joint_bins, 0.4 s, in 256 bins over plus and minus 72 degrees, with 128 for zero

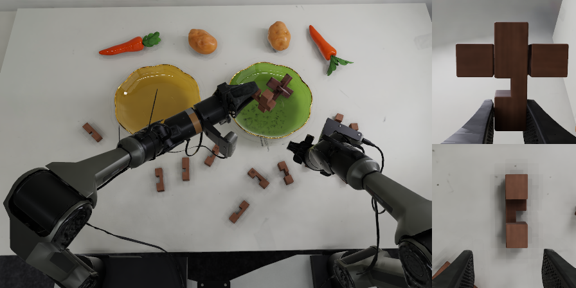R joints 19 85 -38 -18 37 60, 261 -250 64, 25 -11 -96, -46 -89 -2, 44. L joints -36 105 -57 36 -49 64, 359 -82 244, 48 -88 -1, 0 1 -100, 18. Camera 0 0 850, 37 -1 -93, -2 -100 0

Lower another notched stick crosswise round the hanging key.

128 128 128 128 128 128 111 128 128 128 128 128 128 5
